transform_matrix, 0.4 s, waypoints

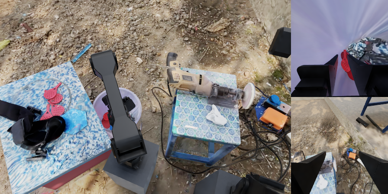R 352 -168 278, 76 0 -65, 1 -100 2, 86. L 245 381 -244, 50 41 -76, -35 -71 -61, 24. Camera -131 70 639, 48 19 -86, 38 -93 0
right matrix: 0.651 0.014 0.759 0.352 0.025 -1.000 -0.003 -0.168 0.759 0.021 -0.651 0.278; gripper: 0.086
left matrix: 0.791 -0.347 0.503 0.245 -0.573 -0.709 0.412 0.381 0.214 -0.614 -0.760 -0.244; gripper: 0.024

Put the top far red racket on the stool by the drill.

right matrix: 0.650 0.014 0.760 0.351 0.024 -1.000 -0.002 -0.168 0.760 0.020 -0.650 0.278
left matrix: 0.791 -0.346 0.504 0.245 -0.573 -0.709 0.412 0.380 0.214 -0.615 -0.759 -0.237
